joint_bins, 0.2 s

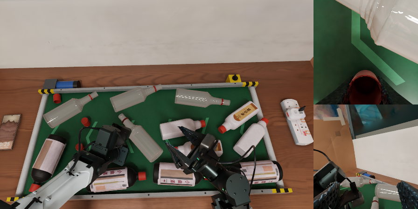R joints 16 67 11 74 -32 17, 275 -82 280, 63 73 26, 77 -63 -12, 65. L joints -24 88 42 -14 1 0, 319 115 56, 46 -19 -87, -40 -92 -1, 29. Camera 78 -37 843, 48 1 -88, -1 -100 -2

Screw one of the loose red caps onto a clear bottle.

128 128 128 128 128 128 172 128 128 128 128 128 128 0
